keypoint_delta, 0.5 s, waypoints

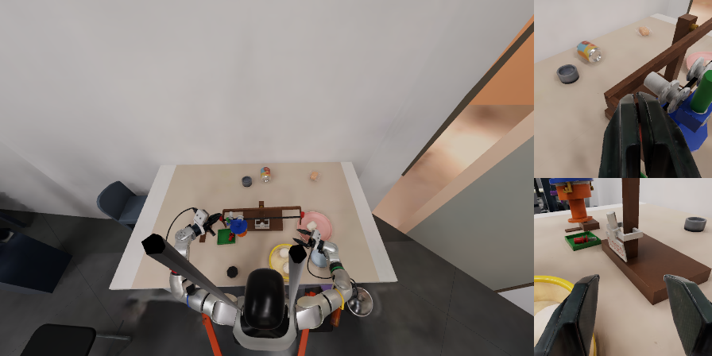R 147 964 410, -89 6 45, 45 2 89, 47. L -215 805 435, 66 24 71, 73 0 -68, 3. Camera 1077, 0 78 63, 100 0 0

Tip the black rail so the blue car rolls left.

R497500500498500495502501503 L499499498497499504504499498
